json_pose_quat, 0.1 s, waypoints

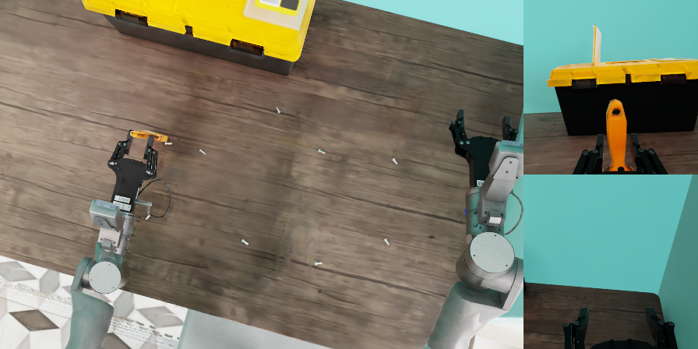R 576 -238 255, 95 12 -27, 12 -99 0, 70. L 416 347 138, 99 1 15, 1 -100 -3, 31. Camera 167 43 1325, 20 5 -98, 26 -97 0
{"right": {"position": [0.576, -0.238, 0.255], "rotation": [0.036, -0.797, -0.049, -0.601], "gripper": 0.070}, "left": {"position": [0.416, 0.347, 0.138], "rotation": [0.015, -0.652, 0.007, -0.758], "gripper": 0.031}}

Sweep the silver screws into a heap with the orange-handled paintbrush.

{"left": {"position": [0.356, 0.336, 0.139], "rotation": [0.116, -0.645, -0.092, -0.750], "gripper": 0.000}}
